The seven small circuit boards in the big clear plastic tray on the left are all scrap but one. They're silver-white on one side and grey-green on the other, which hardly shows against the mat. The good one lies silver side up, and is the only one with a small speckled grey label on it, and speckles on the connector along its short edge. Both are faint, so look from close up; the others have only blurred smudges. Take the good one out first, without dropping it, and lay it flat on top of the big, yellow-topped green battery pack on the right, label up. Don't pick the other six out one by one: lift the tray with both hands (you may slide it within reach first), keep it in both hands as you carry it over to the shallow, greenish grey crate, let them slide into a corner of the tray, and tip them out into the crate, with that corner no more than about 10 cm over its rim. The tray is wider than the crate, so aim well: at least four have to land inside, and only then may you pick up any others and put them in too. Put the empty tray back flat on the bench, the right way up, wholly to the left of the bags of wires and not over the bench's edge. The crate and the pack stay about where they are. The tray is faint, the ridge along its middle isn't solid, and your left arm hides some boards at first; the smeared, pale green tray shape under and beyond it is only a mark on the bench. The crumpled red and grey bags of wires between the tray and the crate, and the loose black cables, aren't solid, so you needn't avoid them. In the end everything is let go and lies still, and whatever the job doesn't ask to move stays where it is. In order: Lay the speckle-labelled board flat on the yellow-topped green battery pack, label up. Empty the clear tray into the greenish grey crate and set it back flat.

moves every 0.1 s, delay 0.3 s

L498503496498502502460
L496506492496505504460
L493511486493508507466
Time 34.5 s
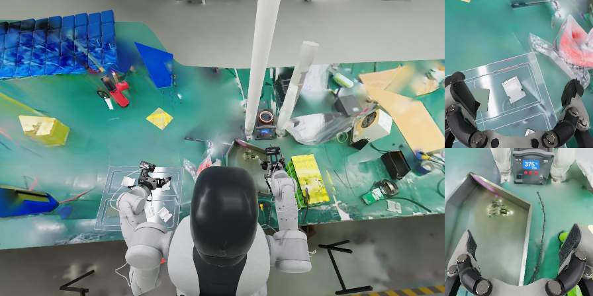C565 R559785366492558581599500510121e571779243 L411785344527561575595497469120e413768224

L490515482491509509486
L489515481491510510495
L489515481491510510500
L489516480490510510500
L489516480490510510500e466477495
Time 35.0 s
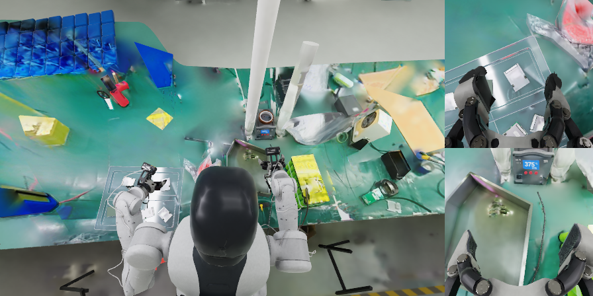C565 R559785366492558581599500510121e571779243 L409789338529571565590503457075e405764223

L489515480491511510500e463472495
L491516479490511510500
L491517479490511510500
L491516480490511510500e470472503
L490516480490511510500e467467504
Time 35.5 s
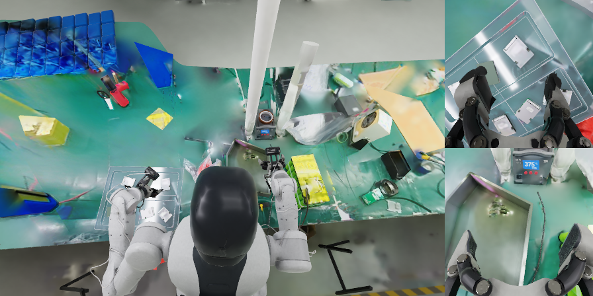C565 R559785366492558581599500510121e571779243 L404796330525583549581510442075e392756221

L490517478489511510500
L490517478489511510500
L490516479490511510500e477472510
L490515480491511510500e475467512
L489516478490511510500
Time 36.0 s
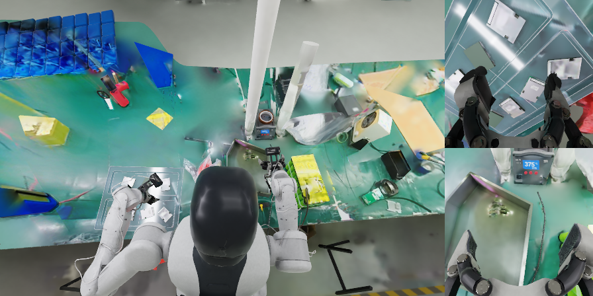C565 R559785366492558581599500510121e571779243 L399803320517594530566511426075e379744223

L490516478490510510500
L490515480490510510500e483476519
L495510487494507506500e484476517
L494508488494506505500
L494509487494506505500
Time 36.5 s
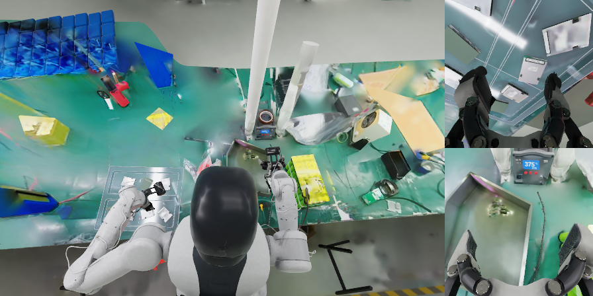C565 R559785366492558581599500510121e571779243 L394811309502599510547508412075e369732229

L494509489495506505500
L495506491496504504500e492486515
L496505493496503504500e492484516
L497505493496503504500
L497504494497503503500
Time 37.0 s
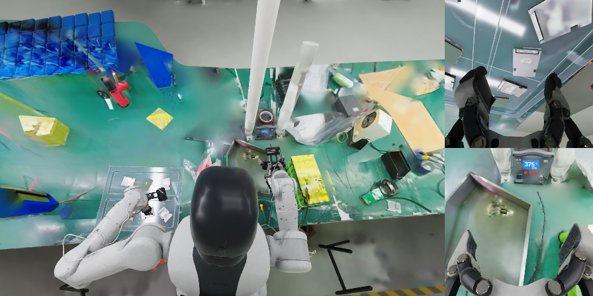C565 R559785366492558581599500510121e571779243 L391815304494600502537504407075e365724236

L497503495498503502500
L496503496498503502500
L497504495498502502500e496490512
L498503497498502502500e496490511
L498502497
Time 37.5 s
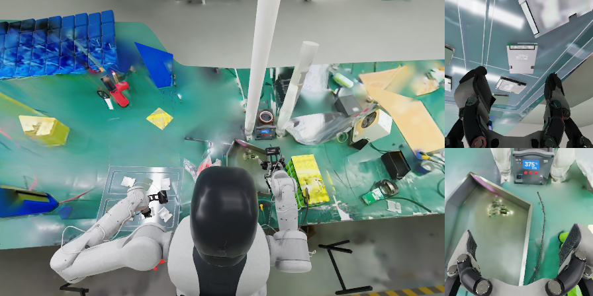C565 R559785366492558581599500510121e571779243 L390817301489599497532501405075e362720241

L499501498
hold
hold
hold
hold
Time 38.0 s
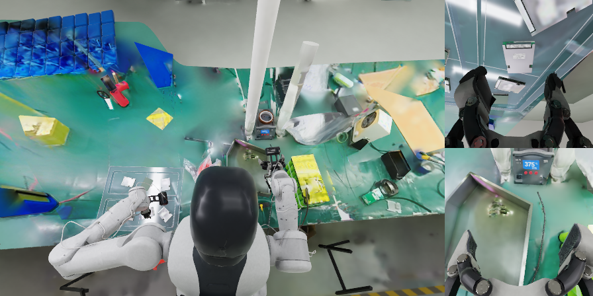C565 R559785366492558581599500510121e571779243 L389818300487599495530499405075e361718244

L500506500501499497500
L501512500502499494500
L501517498503499493500
L500518498502500493500
L501517497501499494500
L500513498501499496500
L501510499e498495507
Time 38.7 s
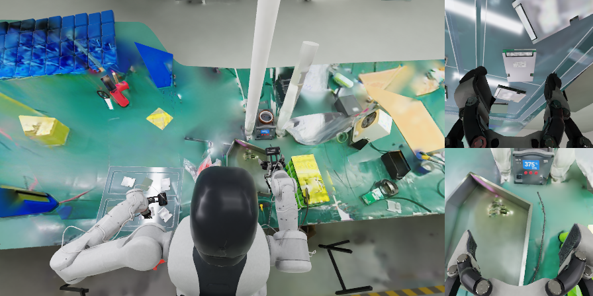C565 R559785366492558581599500510121e571779243 L390823300495600499530500405075e362720241

L500509499e496494511
L500507499
L500507499
L500506501
L500506500
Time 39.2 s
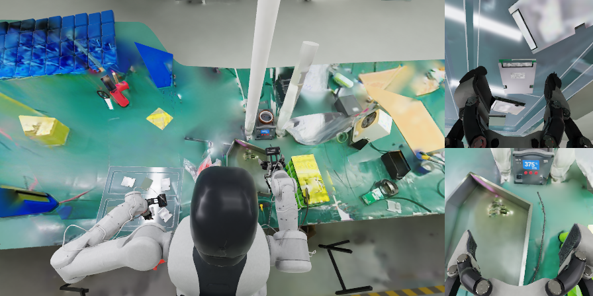C565 R559785366492558581599500510121e571779243 L390829300500600500530500405075e362720241

L501505500
L501504500
L501502501
hold
hold
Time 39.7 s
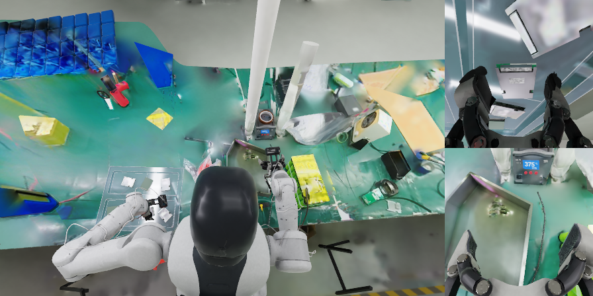C565 R559785366492558581599500510121e571779243 L390831299500600500530500405075e362721242

hold
hold
R500500500500500500460 L500501500500500500460
R500500500500500500460 L500501500500500500460
R500500500500500500470 L500500500500500500460
R500500500500500500489 L501500500500500500460
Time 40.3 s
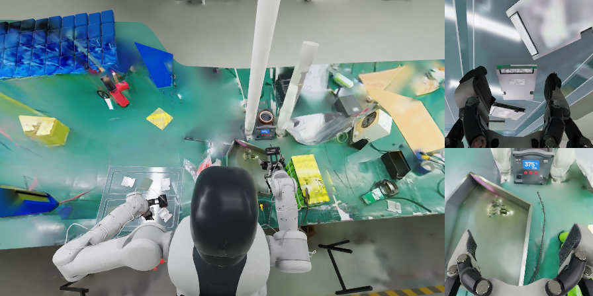C565 R559785366492558581599500510121e571779243 L390832300500600500530500405075e362722243

L500500500500500500460
L500500500500500500460
hold
hold
R496501500500499499500 L502493502502500502490
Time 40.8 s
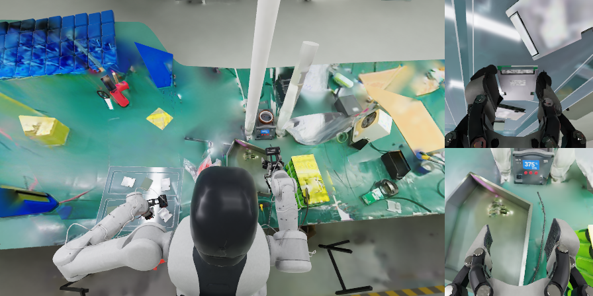C565 R559785366492558581599500510079e571779243 L390832300500600500530500405051e362722243

R492501499501499498500 L503486504503500505490
R485502499502498497500 L506477508504500508490
R480503498502497496500 L509471511505500510490
R475504497501496495500 L517474517504496505490
R474504497502496495500 L522479520502492501490
R473504497502496495500 L523486524500489497490
R474505497502496495500 L526491526499487493490
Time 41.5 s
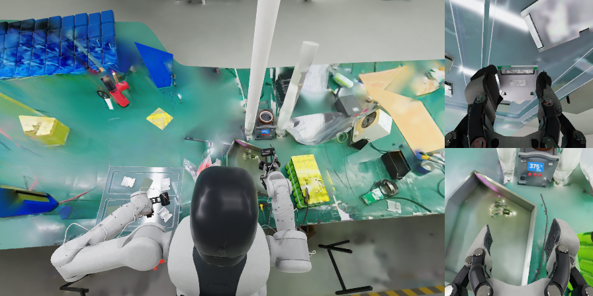C565 R553786366493557582599494513079e570780242 L392823303488599505533509406051e362721243

R473504497502495495500 L525493528499486492490
R474506497502496495500 L525493528499485491490e507522520
R474505497502496496500 L525494528499485491490e506516523
R473505497502496496500 L522494527499486493490
R474505497502496495500 L524495526498486492490
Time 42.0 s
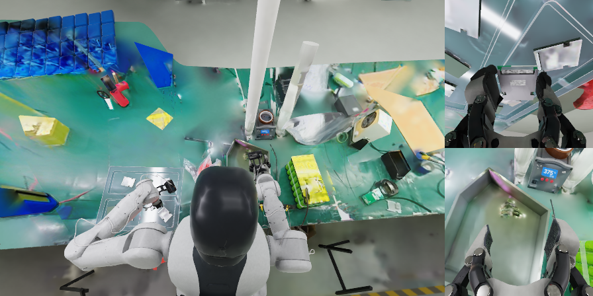C565 R541787365493554584597483519079e569780242 L405817313496600501554502416051e365733250

R474504498502496495500 L525494525498485491490e509515521
R474503498502496495500 L525494526498485491490e507508523
R474503498502496495500 L523494526498486492490
R474504498502496495500 L524495525498485492490
R474504498502496495500 L525495524498485492490e509507519
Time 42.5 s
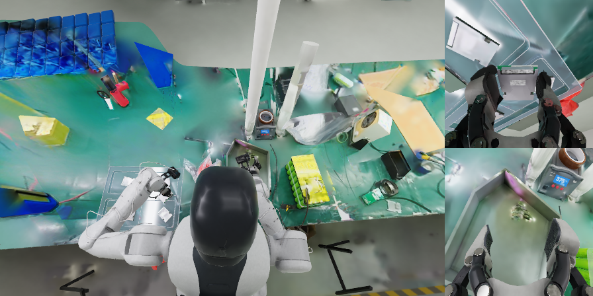C565 R530789364493552585594474524079e567780242 L416815324511599498572491432051e370742259

R474504498502495495500 L525495523498485492490e506502520
R474503498503495495500 L522494524498486493490
R474503498503496495500 L524494524498486492490
R474504498502496495500 L525494524498485491490
R474503498502496495500 L525494524498485491490e507501517
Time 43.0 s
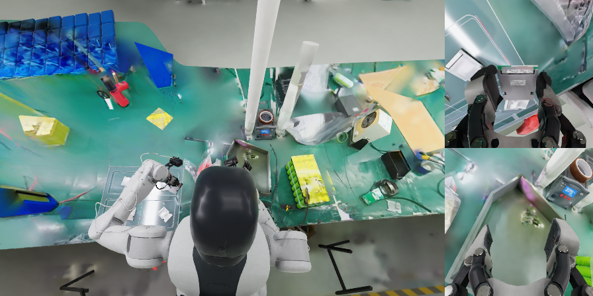C565 R517791363491549587588463530079e563781245 L430812337527596499587475457051e375747270

R474503498502496494500 L524494525498485491490e504497518
R474504498502496494500 L521495524498486493490
R474504498502496495500 L524495524498486492490
R475504498502496495500 L526494523497485491490
R475503498502496495500 L525494524497485491490e512505512
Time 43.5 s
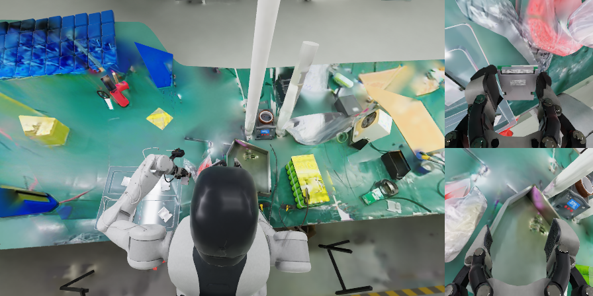C565 R504793362491547588582453534079e559782248 L443809349541591505590460483051e380750277

R475503498502496495500 L524494525498485491490e511504512
R474503498502497495500 L523495524498486492490
R474503498503497495500 L525495523498486492490
R475503498502496495500 L524494523498486492490
R484502499501497497500 L515495514499491494490
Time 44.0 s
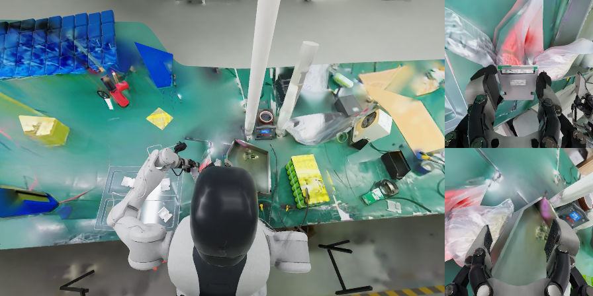C565 R492795361489544589574444537079e554782251 L456807361552584513584446509051e387754282

R487501499501498497500 L512496512499493495490
R487502499502498497500 L512497513498491495490
R486502499501498497500 L514496512498492495490
R489501499501498498500 L511497510499494496490
R491499499501499498500 L508498509500495497490
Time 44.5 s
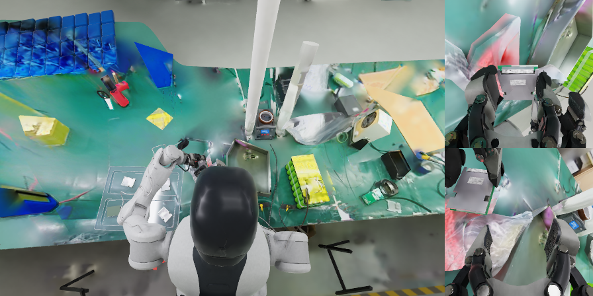C565 R483796360488542590568438538079e550782254 L465805370558579522574438526051e395759285

R493500500 L507498507500496497490
R494500500501499499500 L506498505499497498490
R495500500 L504499504499497498490
R496500500 L504498505500497498490
R496499500 L504499504499497498490
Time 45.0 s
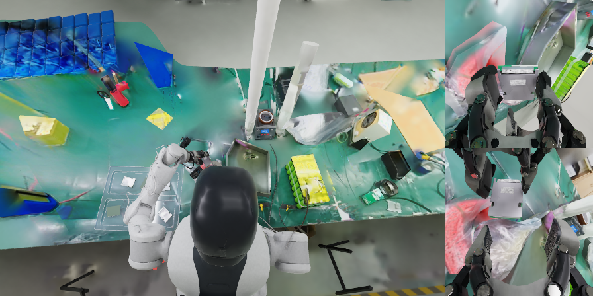C565 R479797360488542590565435539079e548782255 L469803374560576526568435533051e400762285

R495499500501499499500 L504499504499497498490
R495499500 L503499504
R497500500 L502499502
hold
hold
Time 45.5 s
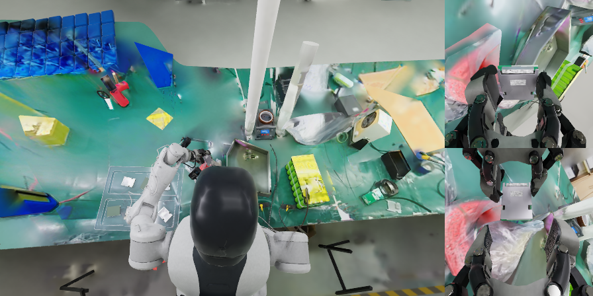C565 R477797360488541590564434539079e547781256 L472803376561574528564433538051e402763286

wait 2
R499501504
R498503509
R499505513
R500506513
R500506512
R500504509
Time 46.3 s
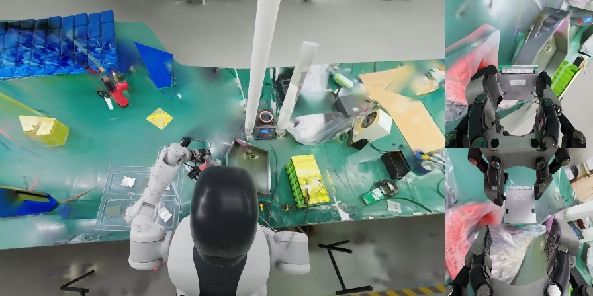C565 R476798362487541590564434539079e546781257 L472803376561574529564433538051e403763286

R500503508
R500503507
R500503507
R500503507
R500503507
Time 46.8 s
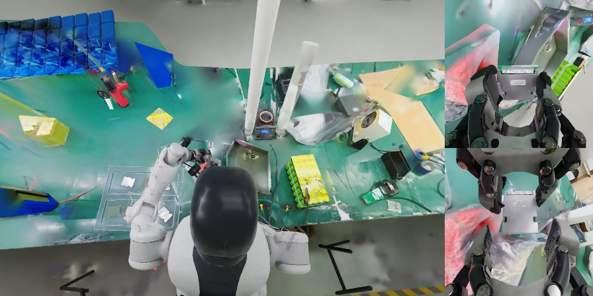C565 R476800366487541590564433539079e545781260 L472803376561574529564433538051e403763286

R501502505
R501501502
hold
hold
hold
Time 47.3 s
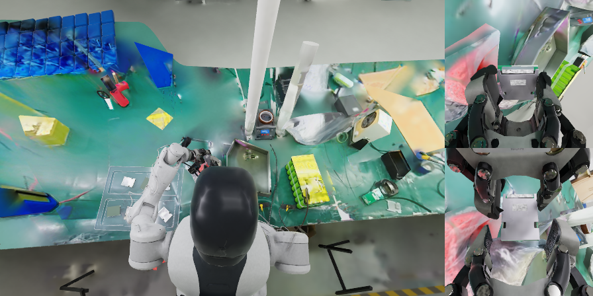C565 R475802369487541590564433539079e544780262 L472803376561574529564433538051e403763286

R501500500499500500460
R501500500499500500460
R501499501500501500460
R500500500500500500460
R500500500500500500460
R500500500500500500460
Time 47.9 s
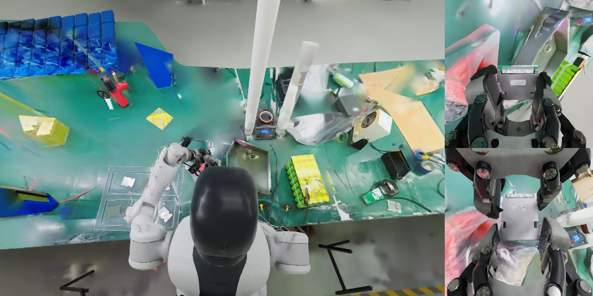C565 R475802369487541590564434539057e544780262 L472803376561574529564433538051e403763286

hold
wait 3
L500500500500500500520
L500500500500500500520
L500500500500500500518
hold
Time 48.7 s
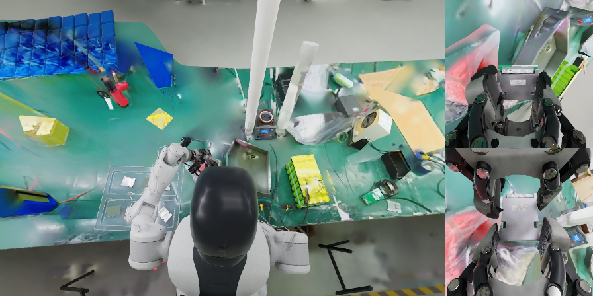C565 R475802369487541590564434539057e543780262 L472803376561574529564433538051e403763286

hold
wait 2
R501497495 L496494498
R502495490 L491489496
R504494482 L483484493500501501500
R507493477499500500490 L477482489500501502500
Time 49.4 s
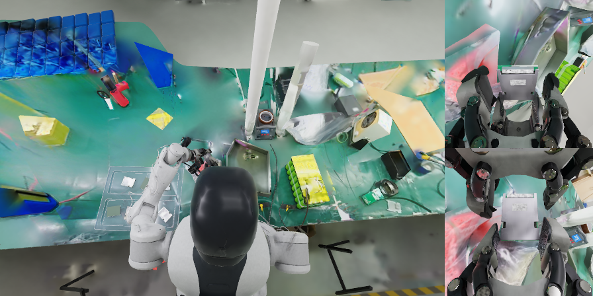C565 R475802369487541590564434539057e543780262 L472803376561574529564433538070e403763286

R514493480499501502490 L471486488500503505500
R521493484498503504490 L469492487499505507500
R528496490497504504490 L468498488499506509500
R529497495498504505490 L468501487500507510500
R531498497498504504490 L467502487499507510500
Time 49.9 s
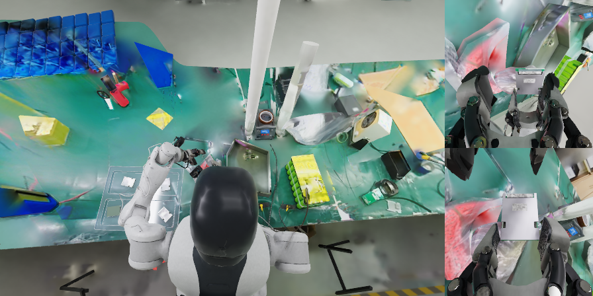C565 R479797362487541590565435539057e548781256 L463796372559576527566435537070e395760284

R530498497497504504490 L467502487499507510500
R530498497497504505490 L467502488499507511500
R530498497498504505490 L467503487499507511500
R531497497498504504490 L467503487499507510500
R530497497498504504490 L467503487499507510500e480474497
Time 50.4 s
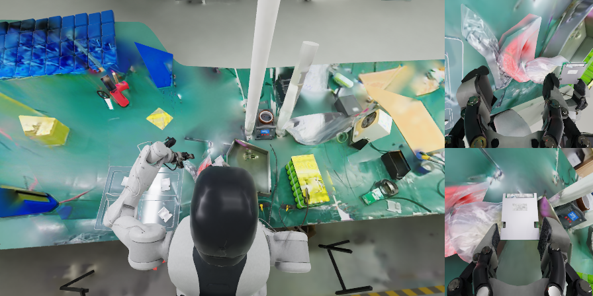C565 R494795358490544589574443536057e556782250 L445796365548586518581449529070e383750283

R530497497498504504490 L467503487499507510500e480472497
R530498497498503505490 L465502487499507511500
R531497497498503505490 L467503486499507510500
R531497497497504504490 L468503487499507509500
R530497497498504504490 L467504486500506509500
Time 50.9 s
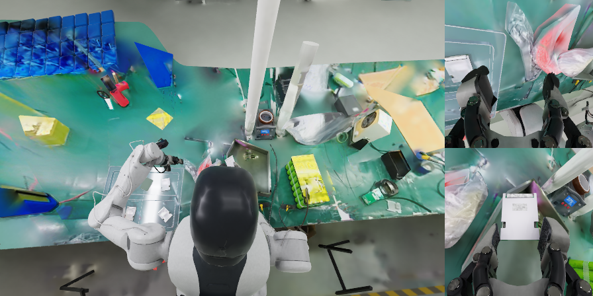C565 R507794357492547588580450533057e563781245 L430797360535593512590463521070e374740281

R530497497498504504490 L467504486500505509500e486475489
R531498496498504504490 L467504485501505508500e486474487
R531497497498504504490 L466504486501505508500
R531497497497504504490 L467505485501504507500
R530497497498504504490 L467505485502504507500
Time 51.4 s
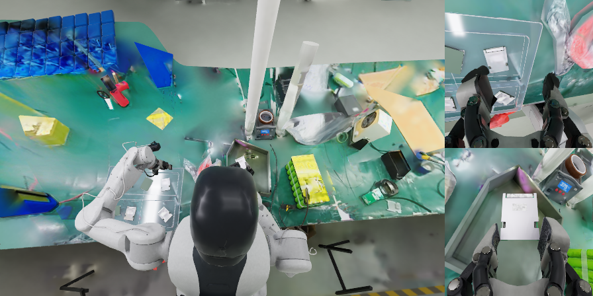C565 R523792356493549587587460530057e571779239 L411798353520598509597479510070e367730276

R531497497498504504490 L468505485503504506500
R531498497498504504490 L468505485503504506500
R531496497498504504490 L467505485503503505500
R530497497498504504490 L468505485503502504500
R531497497498504504490 L467506484504502505500
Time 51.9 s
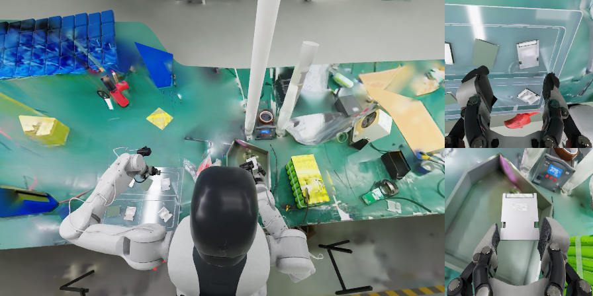C565 R538790354495552585592469525057e577776234 L395800347510599512599490502070e362718268

R531497497498504504490 L467507483504502504500
R532496497498504504490 L467508481504502503500
R531496497498504504490 L466508482505501503500
R531496497498504503490 L467508481505501503500
R531497497497504503490 L468508481505501502500
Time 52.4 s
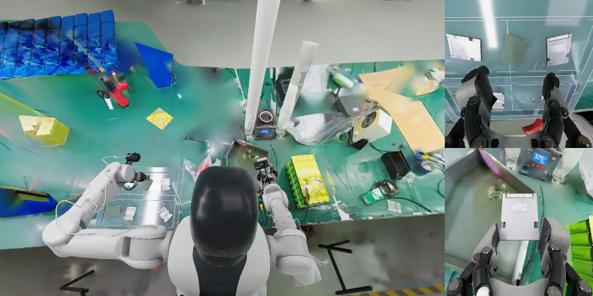C565 R553788353495555583595478520057e581773229 L379802341504598522600496497070e360703261

R532497497497504504490 L467508482506500501500
R532497498498505504490 L465508482507499501500
R532498497498505504490 L465509482507499501500
R531498497497504504490 L466509481507500501500
R532498497497504504490 L465508482507500501500
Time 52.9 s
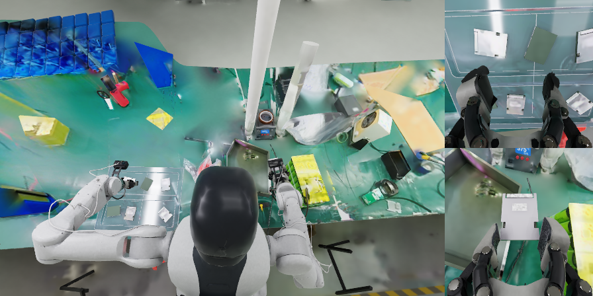C565 R567786352496558581598486514057e584771226 L363805335503594535600499495070e361690258

R532498497498504503490 L465508481507499500500
R532499497498504503490 L465508482507499500500
R532501497498504503490 L465509482507500501500
R532501498498503503490 L467510483506500501500
R532502498498503502490 L467512482506499500500
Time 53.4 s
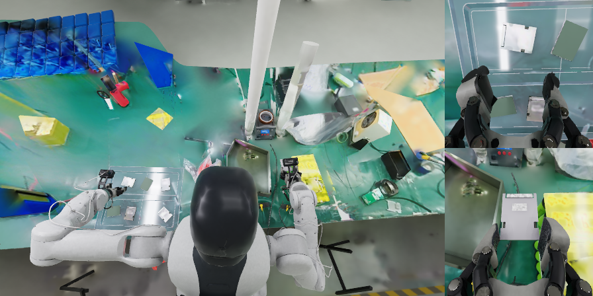C565 R582784350496561579600495508057e585770226 L347808329503587549600499495070e362688257

R533503498 L467514484505499500500
R530504498499502501490 L469516484503500501500
R520503499 L481510490
R516504499 L484510492501500501500
R516504499 L484511494
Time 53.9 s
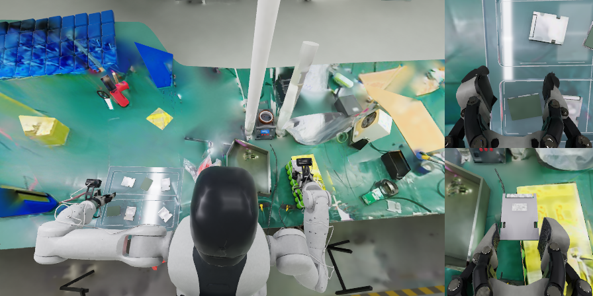C565 R597785349497563578600499504057e587769226 L331813323503580560600499496070e360694258

R517504499 L484512492
R513503499 L488509494500500500500
R510503499 L490508496
R509503499 L492507496
R508503499 L493506496
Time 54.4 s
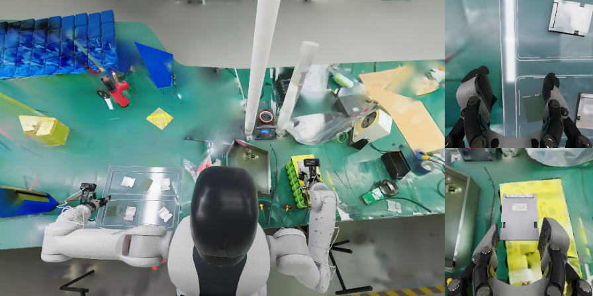C565 R605787349497563578600500503057e589768226 L323818320503579561600500496070e360702258

R506502499 L495505497
R505502500 L496505497
R505502500 L496504497
R506501500 L496504497
R505501500 L496504497
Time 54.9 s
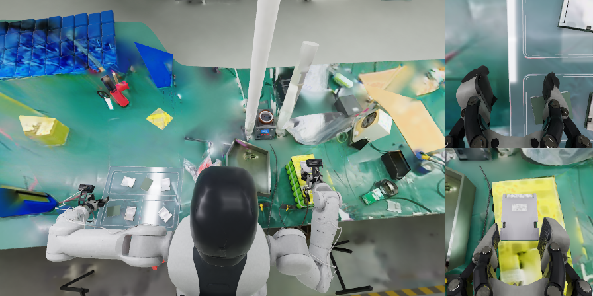C565 R608788349498563578600500503057e589768226 L320820320503579562600500496070e360706258

R503500500 L497503497
L499501498
L500501498
L500501498
L500501498
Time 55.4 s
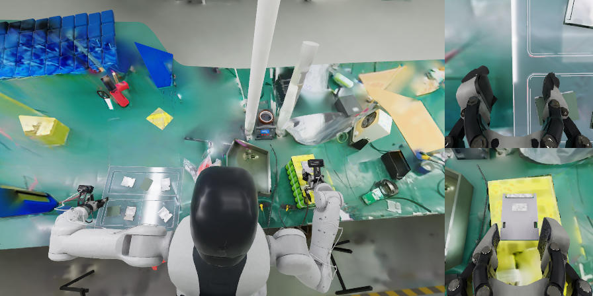C565 R610788349498563577600500503057e590767226 L318822319503579562600500496070e360709259

L500501498
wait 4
R500505500 L501506499500500500486
R500508500 L501511499500500500486
R499509499 L501511499500500500491
R499508499 L499508500
